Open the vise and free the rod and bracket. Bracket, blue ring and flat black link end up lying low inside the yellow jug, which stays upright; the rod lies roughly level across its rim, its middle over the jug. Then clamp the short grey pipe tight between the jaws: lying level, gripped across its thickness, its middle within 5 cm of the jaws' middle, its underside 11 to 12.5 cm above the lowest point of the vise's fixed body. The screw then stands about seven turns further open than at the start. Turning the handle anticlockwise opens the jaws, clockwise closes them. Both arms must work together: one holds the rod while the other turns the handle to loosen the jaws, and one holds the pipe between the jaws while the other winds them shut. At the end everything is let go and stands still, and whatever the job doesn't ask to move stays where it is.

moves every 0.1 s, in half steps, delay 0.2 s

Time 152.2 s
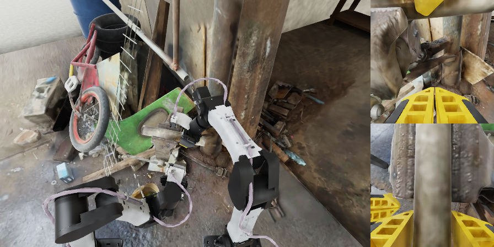C551 R499658355451586510523502597039 L498678337527517595596505472000

L460572512482490498500
L460562512484490498500
L440558514486486500500
L425548517487482499500
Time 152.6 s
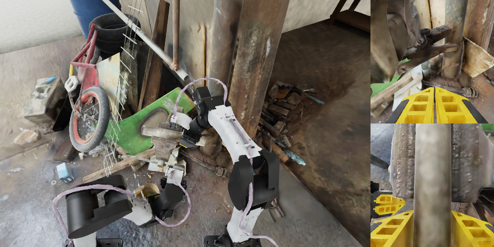C551 R499658355451586510523502597039 L496687338525524594596502474000

L408550521488478501500
L428542515491482501500
L425526514494482502500
L416510515497480499500
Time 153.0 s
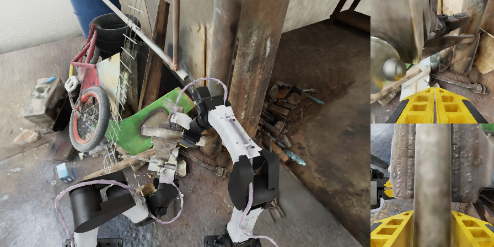C551 R499658355451586510523502597039 L486693341517529594598501482000

L398502520499476498500
L422494516501482497500
L419458519508480497500
L405428520514478496500
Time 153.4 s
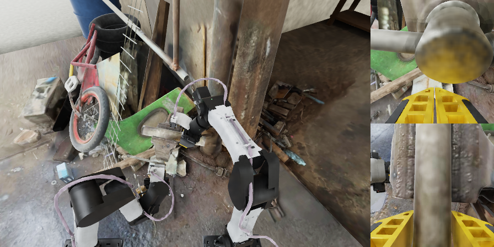C551 R499658355451586510523502597039 L474697343508531595600503491000

L406390522524478496500
L422372516530482502500
L460362505532490505500
L489342505537494502500
